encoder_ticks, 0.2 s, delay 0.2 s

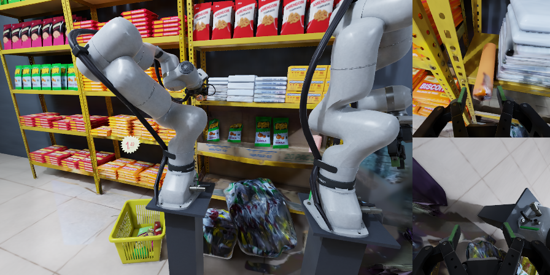R joints -49 -14 0 -157 -26 120 104, 131 -578 682, -50 -1 -87, -64 68 36, 82. L joints -27 -55 43 -163 106 163 -79, 459 343 926, 89 7 -46, 10 -99 6, 62. Camera -731 19 1032, 93 22 -29, 23 -97 -1
1493,1888,2049,262,1747,3413,3233,82,1745,1426,2535,195,3255,3901,1149,62

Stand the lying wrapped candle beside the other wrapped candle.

1493,1888,2049,262,1747,3413,3233,82,1701,1445,2484,232,2812,3775,1569,62
